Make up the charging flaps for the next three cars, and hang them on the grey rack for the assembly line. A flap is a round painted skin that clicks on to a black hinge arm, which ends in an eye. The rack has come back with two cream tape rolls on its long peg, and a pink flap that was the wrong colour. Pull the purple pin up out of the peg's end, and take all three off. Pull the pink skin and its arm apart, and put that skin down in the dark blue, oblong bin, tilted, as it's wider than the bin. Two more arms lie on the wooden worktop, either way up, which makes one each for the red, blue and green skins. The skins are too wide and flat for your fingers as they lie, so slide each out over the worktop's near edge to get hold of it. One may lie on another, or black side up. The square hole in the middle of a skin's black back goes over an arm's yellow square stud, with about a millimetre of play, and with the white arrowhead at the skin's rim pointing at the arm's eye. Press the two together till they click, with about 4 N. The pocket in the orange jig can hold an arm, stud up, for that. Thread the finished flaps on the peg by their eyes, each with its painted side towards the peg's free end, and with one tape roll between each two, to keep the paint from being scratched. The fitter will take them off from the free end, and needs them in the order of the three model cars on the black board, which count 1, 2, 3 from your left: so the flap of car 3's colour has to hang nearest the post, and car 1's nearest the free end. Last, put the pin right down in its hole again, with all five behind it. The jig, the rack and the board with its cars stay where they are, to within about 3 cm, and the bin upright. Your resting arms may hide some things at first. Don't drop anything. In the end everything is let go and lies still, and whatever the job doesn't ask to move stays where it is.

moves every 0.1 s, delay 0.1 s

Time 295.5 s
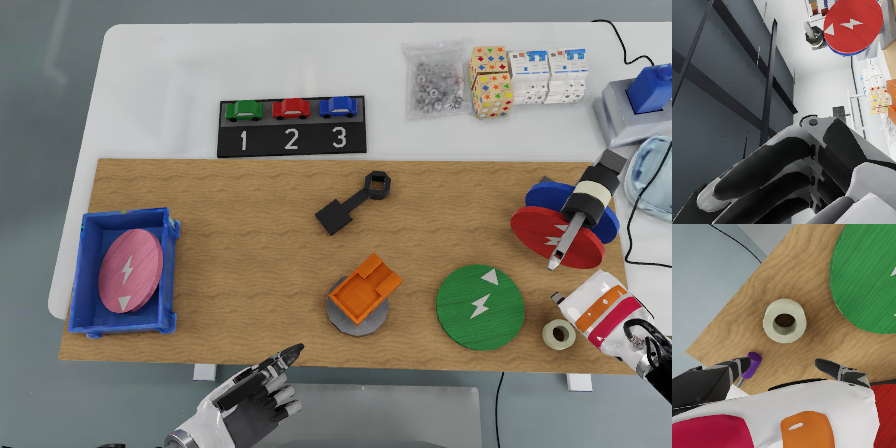C569 R582701289512598512431499572058e619617211 L483666273572472563505593536030e391612226

hold
hold
R492508492
R484516483
R485522485
R494522494e495506512
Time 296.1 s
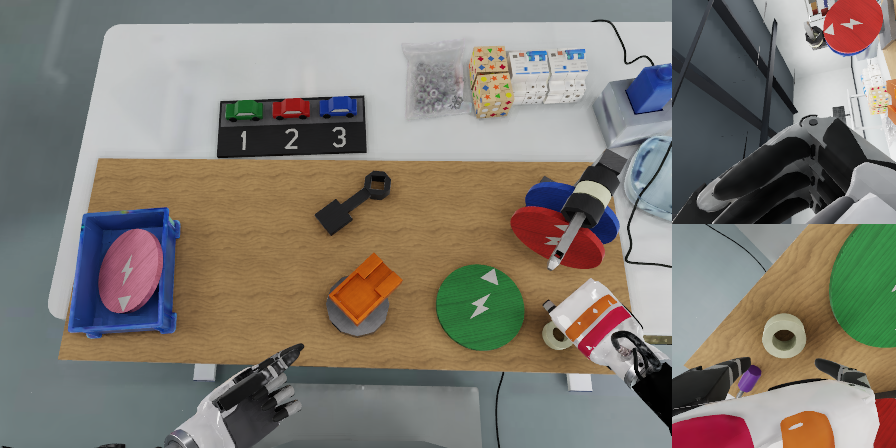C569 R579706285512598512431499572058e618619212 L483666273572472563505593536030e391612226

R500516500e497501515
R501509504
R500504503501500499460
R499502500500500500460
R499500500500500500461
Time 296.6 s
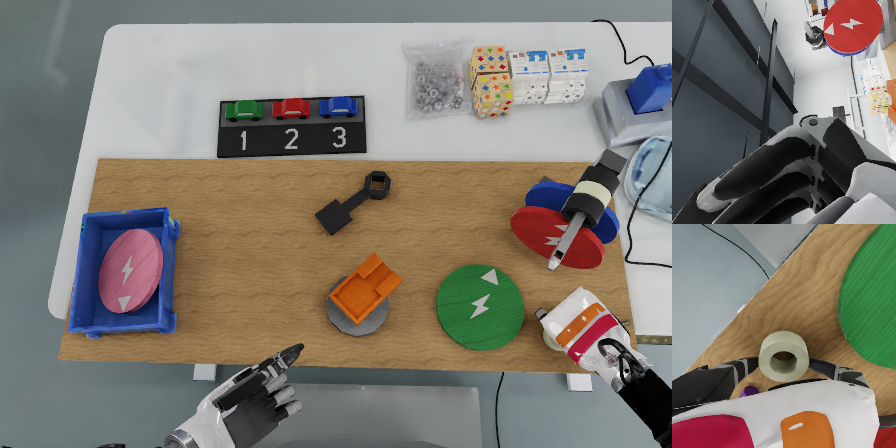C569 R579711285513598513431500572043e617621215 L483666273572472563505593536030e391612226

R499500500500500500462
R499500500500500500462
R499500500500500500462
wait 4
R498487499499500501490
R496474498498501503490
R488475493493506512490
